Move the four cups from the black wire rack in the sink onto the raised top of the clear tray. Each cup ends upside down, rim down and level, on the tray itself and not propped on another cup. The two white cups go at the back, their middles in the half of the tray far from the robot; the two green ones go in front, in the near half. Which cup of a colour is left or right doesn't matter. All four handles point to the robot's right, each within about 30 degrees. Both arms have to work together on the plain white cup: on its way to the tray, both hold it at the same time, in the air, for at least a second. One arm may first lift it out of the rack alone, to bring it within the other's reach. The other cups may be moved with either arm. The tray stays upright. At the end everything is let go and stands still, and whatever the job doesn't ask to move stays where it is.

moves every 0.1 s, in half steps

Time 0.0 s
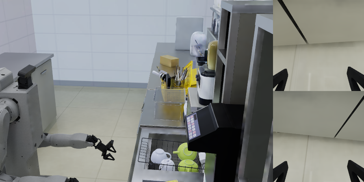C520 R451827624579561489495488401089e301798640 L462829768578562503491516402089e311797770 E500520

R500486500e500486500 L500486500e500486500
R500476500e500472502 L502470502e502472500
R500462500e500460502 L502458502e502460500
R500458502e500458502 L502454504e502458500
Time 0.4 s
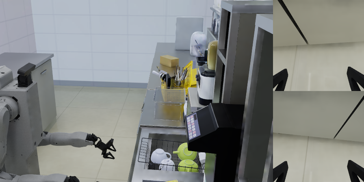C520 R451823624579561489495488401089e301794640 L462826768578562503491516402089e311794770 E500520

R498458502e500456500 L502452504e502454500
R498458502e500454502 L502452504e502454500
R500458500e500454502 L502452502e502454500
R500458500e502454502 L502452502e502454500
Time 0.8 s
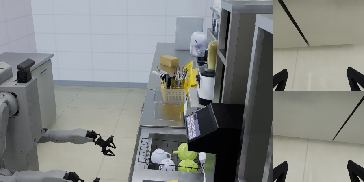C520 R451816624579560489495488401089e301787640 L462819768578562503491516402089e311787770 E500520

R500458500e500454502 L502452502e502454500
R498460502e500454502 L502450504e502452500
R498460502e500454502 L502450504e502452500
R498458502e500454502 L502452502e500452500
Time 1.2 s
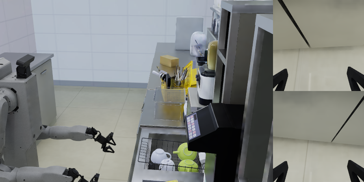C520 R451809624579560489495488401089e301780640 L462812768578562503491516402089e311780770 E500520

R500458500e500454502 L502452502e500454500
R500460500e500454502 L500452502e500454500
R500460502e500454502 L500454502e500454500
R498458502e500454502 L502452502e500452500
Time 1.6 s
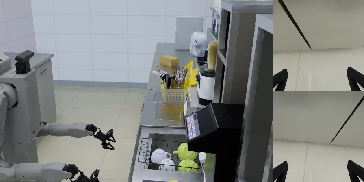C520 R451802624579560489495488401089e301773640 L462805768578562503491516402089e311773770 E500520

R498458502e500452502 L502452500e502452500
R498460502e500452502 L500452500e500452500
R500460500e500454502 L500452502e500454500
R500458500e500454502 L502452502e502454500
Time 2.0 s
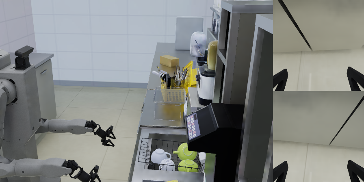C520 R451795624579560489495488401089e301766640 L462798768578562503491516402089e311766770 E500520

R500458502e500454502 L502452502e502454500
R498458502e500454502 L502452502e500454500
R498460500e500454502 L500452502e500454500
R498460500e500454502 L500452502e500454500
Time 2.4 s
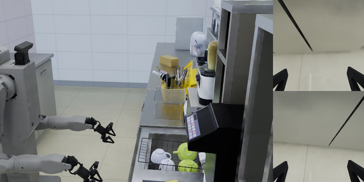C520 R451788624579560489495488401089e301759640 L462791768578562503491516402089e311759770 E500520

R500458502e500454502 L500454500e500452500
R500458502e500452502 L502452500e502452500
R500458502e500452502 L502452502e502452500
R498460500e500454502 L500452502e500454500
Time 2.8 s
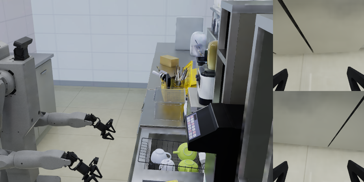C520 R451781624579560489495488401089e301752640 L462784768578562503491516402089e311752770 E500520

R498460500e500454502 L500454500e500454500
R498458502e500454502 L500454502e500454500
R500458502e500454502 L500454502e500454500
R500458502e500454502 L500454502e500454500
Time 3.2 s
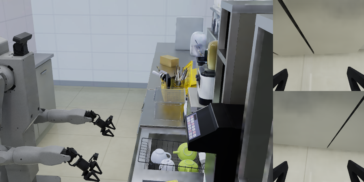C520 R451774624579560489495488401089e301745640 L462777768578562503491516402089e311745770 E500520

R500458502e500454502 L502452502e502454500
R498458502e500454502 L502452500e502452500
R498458500e500452502 L500452502e500452500
R500456502e500452502 L500454500e500452500
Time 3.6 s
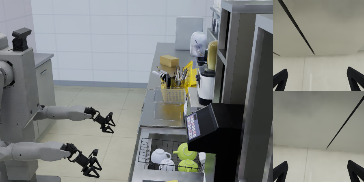C520 R451767624579560489495488401089e301738640 L462770768578562503491516402089e311738770 E500520

R500456502e500454502 L500454502e500454500
R500456502e500454502 L500452500e500454500
R500456502e500454502 L500454500e500454500
R500456502e500454500 L500454500e500454500
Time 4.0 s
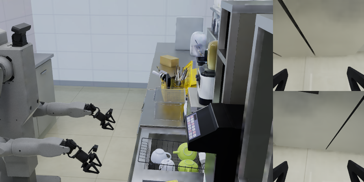C520 R451760624579561489495488401089e301731640 L462763768578562503491516402089e311731770 E500520

R500456502e500454500 L500454500e500454500
R500454500e500454500 L500454500e500452500
R500454500e500452502 L500452500e500452500
R500454500e500452502 L500452500e500452500
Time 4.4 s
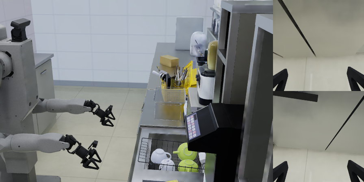C520 R451753624579561489495488401089e301724640 L462756768578562503491516402089e311724770 E500520

R500454500e500454500 L500452500e500454500
R500454500e500454500 L500454500e500454500
R500454500e500454500 L500454500e500454500
R500454500e500454502 L502452500e500454500
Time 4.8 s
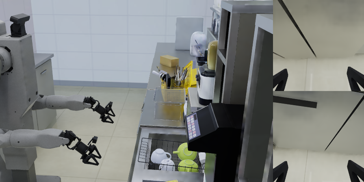C520 R451746624579561489495488401089e301717640 L462749768578562503491516402089e311717770 E500520

R500454500e500454502 L500454500e500454500
R500454502e500454502 L500454502e500454500
R500454500e500452500 L500454500e500452500
R500454500e500452500 L500452500e500452500
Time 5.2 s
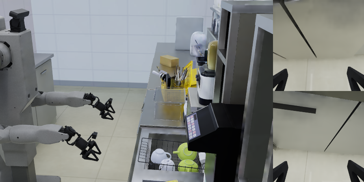C520 R451739624579561489495488401089e301710640 L462742768578562503491516402089e311710770 E500520

R500454500e500454500 L500452500e500454500
R500454500e500454500 L500452500e500454500
R500454500e500454500 L500454500e500454500
R500454502e500454502 L500454500e500452500
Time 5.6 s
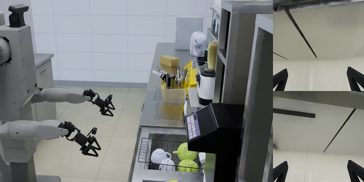C520 R451732624579561489495488401089e301703640 L462735768578562503491516402089e311703770 E500520

R500454502e500454502 L500454500e500452500
R500466500e500466500 L502464500e502466500
R500478500e500480500 L500478502e500480500
R500492500e500490500 L500490502e500490500
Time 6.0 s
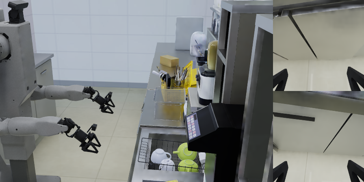C520 R451728624579561489495488401089e301699639 L462730768578562503491516402089e310698770 E500520

Re500494502 L500496500e500494500
Re500494502 L500496500e500494500
Re500494500 L500496500e500494500
hold
L500496500
L500496500
L500496500
R500496500 L500496500
R500496500 L500496500
R500496500 L500496500
R500496502
R500496502
R500496500
R500496500
hold
R500496500
hold
hold
hold
hold
L500496500
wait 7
R500490502498484502500 L488480507510508493500
R500484506496470504500 L477466511519516489500
R498472492490454509500 L455448523533526480500
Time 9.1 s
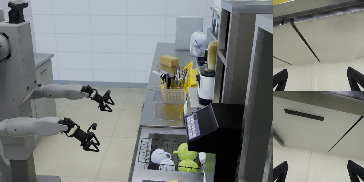C520 R451727627578563500510489401089e300697632 L460725768582557502485525404089e306697776 E500520

R499464486488448509500 L442442531541532478500
R501460490488438509500e528444328 L436436534545536475500
R502456494487430511500e541430319 L440438534543534477500
R500466494488446507500e534440362 L455454521531524484500
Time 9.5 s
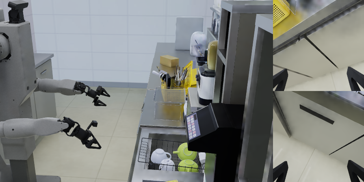C520 R451723627572567519537486408089e304692611 L450713774590543497473551418089e294690796 E500520

R499464490488440509500e546428357 L453454519533526482500
R499462488487432511500e557416354 L449448517535530480500
R501468486488450507500e548434395 L461458512527524486500
R505462484488448507500e556428400 L457460523529522486500
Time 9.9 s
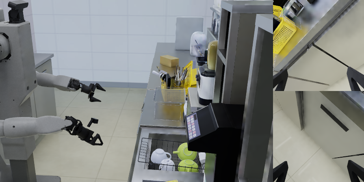C520 R449720630557572539567486427089e311682592 L442705776593534489467569435089e286680813 E500520

R505460484488444507500 L453446521535528478500
R511456483488444505500 L441430520542536473500
R513454483488444505500 L440442530543532479500
R515466485492468500500 L457468515527522488500
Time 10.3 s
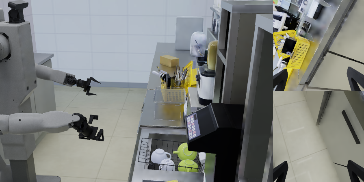C520 R449714629535577553590488458089e323670580 L433693781595522477470588462089e279666829 E500520

R513468489492466502500 L456464509527524486500
R500476502492450506500 L449450511533530480500
R500472502490444509500 L445438521539532478500
R517462491492464500500 L461468512527522488500e476438536
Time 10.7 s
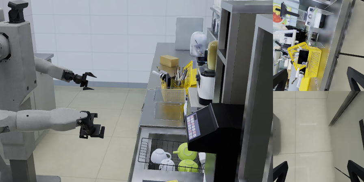C520 R447712631513581558599493487089e333665578 L426683784593516466478596484089e275653838 E500520

R521456489492462500500 L458472507525522490500e469450522
R508464496492448504500 L460472506521520489500
R502470500491440509500 L465470512521518489500
R514460505494444504500 L470484506516514493500e467494486
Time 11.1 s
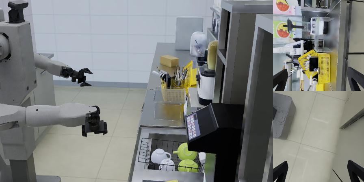C520 R446707629489583554597499522089e345659579 L420677786589514456485599502089e270646841 E500520

R517458509494450504500 L476488501512512495500e464516470
R513466509496458502500e564450504 L486488505506504496500
R508476508496466502500e554446497 L492490504
R508474498496474502500e542450491 L498492500e484530467
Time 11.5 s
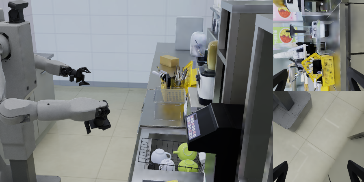C520 R446705633470584546587504549089e357653582 L417676787587514453487599507089e265649837 E500520

R513472485496480500500 Le481544455
R513474487498490498500
R506488496498492500500e515466487 L500494502
Re511470487 Le495518480
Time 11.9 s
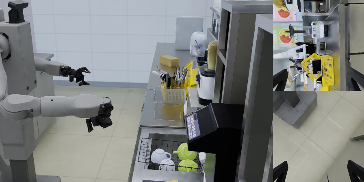C520 R447702633466584542583505556089e361649581 L417676786587514453487599507089e263653832 E500520

R504494494 Le495520478
R511482489
R506492492
hold
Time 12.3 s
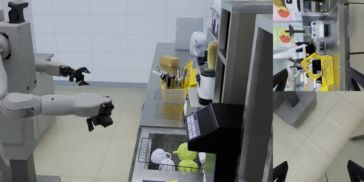C520 R448700632467584543583504556089e362647580 L417676787587514454487599506089e262655830 E500520

hold
hold
hold
hold
hold
hold
hold
hold
hold
R500496500
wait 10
B505500499
B510499499
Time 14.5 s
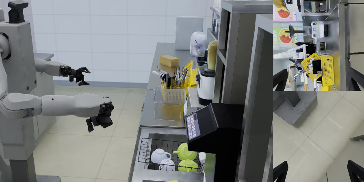C520 R448701632467584542583504556089e362647580 L417676787587514453487599506089e263656830 E500520

B514498500
B518498500
B519497500
R500496500 B520497500
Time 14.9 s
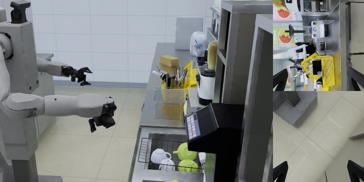C520 R452701631467584542583504556089e366647580 L421676786587514453487599506089e266656829 E500520

B520497500
B520497500
B520497500
B520496500
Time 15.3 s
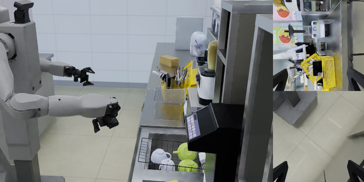C520 R457701630467584542583504556089e371647579 L426676785587514453487599506089e271656829 E500520

B520496500
B520496500
B520496500
B520497500
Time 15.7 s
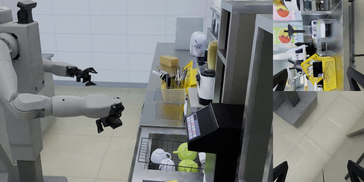C520 R462701629467584542583504556089e376647578 L431676784587514453487599506089e276656828 E500520

B520497500
B521497500
B521496500
B521496500
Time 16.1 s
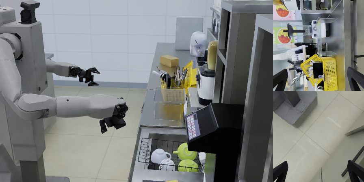C520 R467701628467584542583504556089e381647577 L436676784587514453487599506089e281656827 E500520

B520496500
B520496500
B520497500
B520497500
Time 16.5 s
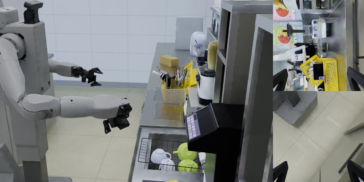C520 R472701627467584542583504556089e385647576 L441676783587514453487599506089e286656826 E500520

B520497500
B520497500
B520496500
B520496500
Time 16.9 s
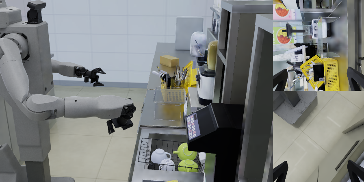C520 R477701627467584542583504556089e390647576 L446676782587514453487599506089e291656825 E500520

B520496500
B521496500
B521497500
B521497500
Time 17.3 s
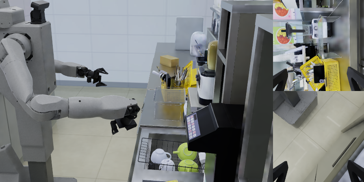C520 R482701626467584542583504556089e395647575 L451676781587514453487599506089e296656824 E500520

B520497500
B520496500
B520496500
B520496500
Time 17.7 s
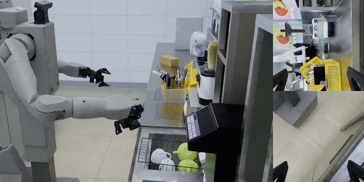C520 R487701625467584542583504556089e400647574 L456676780587514453487599506089e301656823 E500520

B520497500
B520497500
B520497500
B520496500
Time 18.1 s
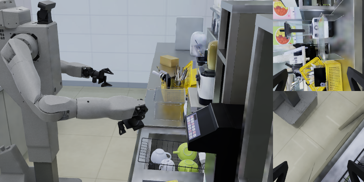C520 R492701624467584542583504556089e405647573 L461676779587514453487599506089e306656822 E500520

B520496500
B520496500
B520496500
B520497500
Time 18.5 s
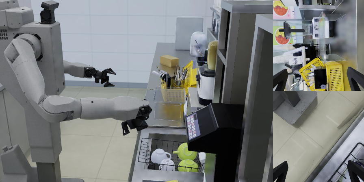C520 R497701623467584542583504556089e410647572 L465676778587514453487599506089e311656821 E500520

B520497500
B520497500
B520497500
B520496500
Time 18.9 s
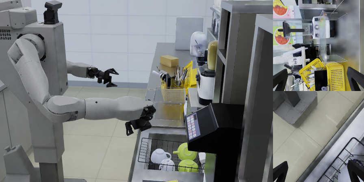C520 R502701622467584542583504556089e415647571 L470676777587514453487599506089e316656821 E500520

B520496500
B520496500
B520496500
B521497500
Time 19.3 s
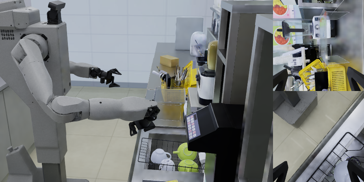C520 R507701621467584542583504556089e420647570 L475676776587514453487599506089e321656820 E500520

B521497500
B521497500
B520497500
B520496500
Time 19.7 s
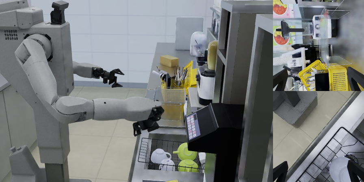C520 R512701620467584542583504556089e425647569 L480676776587514453487599506089e326656819 E500520

B520496500
B520496500
B520496500
B520497500
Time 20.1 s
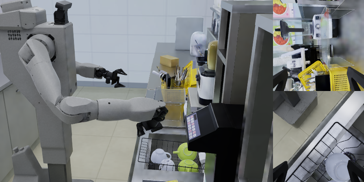C520 R517701619467584542583504556089e430647568 L485676775587514453487599506089e331656818 E500520

B520497500
B520497500
B520496500
B520496500
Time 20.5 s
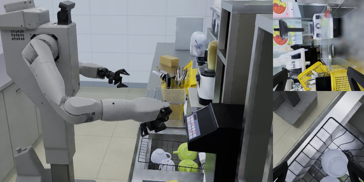C520 R521701619467584542583504556089e435647568 L490676774587514453487599506089e336656817 E500520

B520496500
B520497500
B520497500
B520497500
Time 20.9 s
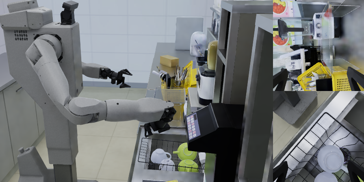C520 R526701618467584542583504556089e440647567 L495676773587514453487599506089e341656816 E500520

B520496500
B520496500
B521496500
B521496500
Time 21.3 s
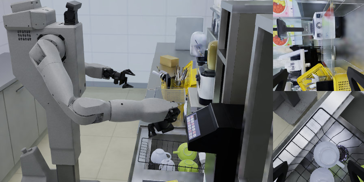C520 R531701617467584542583504556089e445647566 L500676772587514453487599506089e345656815 E500520

B521497500
B520497500
B520497500
B520497500
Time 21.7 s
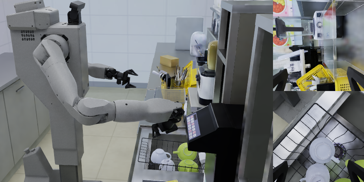C520 R536701616467584542583504556089e450647565 L505676771587514453487599506089e350656814 E500520

B515497500
B510497500
B506498500
hold
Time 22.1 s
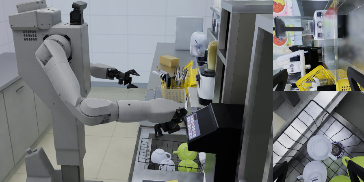C520 R539701615467584542583504556089e453647564 L508676771587514453487599506089e353656814 E500521

hold
hold
hold
E500674
E500674
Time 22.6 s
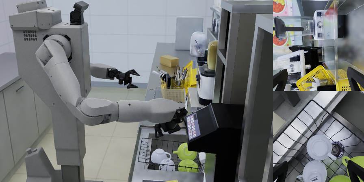C520 R539701615467584542583504556089e453647564 L508676771587514453487599506089e353656814 E500532

E500632
E500559
E500512
hold
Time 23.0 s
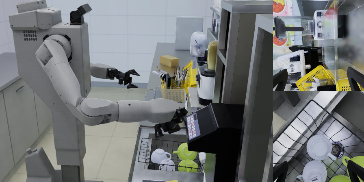C520 R539701615467584542583504556089e453647564 L508676771587514453487599506089e353656814 E500555

hold
R502520502
R502542502500496500500
R502562502500494500500e513494509
R499574512502492500500e517494513
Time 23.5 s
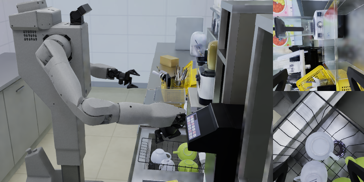C520 R539711615466585541581505558089e454647566 L508676771587514453487599506089e353656814 E500555

R501556510
R506534508
R503524510
R495524510e508488502
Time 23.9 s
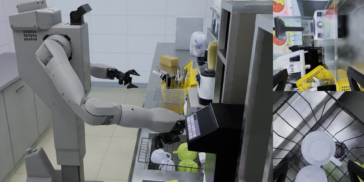C520 R539719616466585541581504559089e455648567 L508676771587514453487599506089e353656814 E500555

R495518510e510482495
R498506504
R512488497
R508488500
